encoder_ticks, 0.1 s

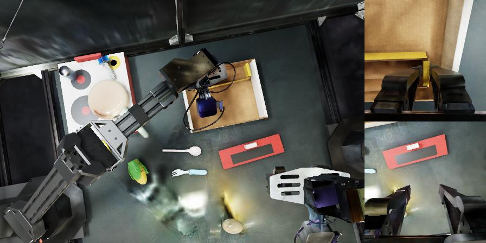R joints 0 -9 18 -2 82 -81, 12 -168 198, 3 -2 -100, -16 -99 2, 41. L joints 31 56 -50 1 87 116, 292 -13 23, -1 6 -100, -5 100 6, 8. Camera 131 54 767, 7 -2 -100, -19 -98 0
2051,1947,2248,2023,2982,1127,41,2397,2684,1482,2062,3033,3373,8

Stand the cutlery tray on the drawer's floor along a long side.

2051,1947,2248,2023,2982,1127,40,2402,2683,1490,2062,3024,3373,23
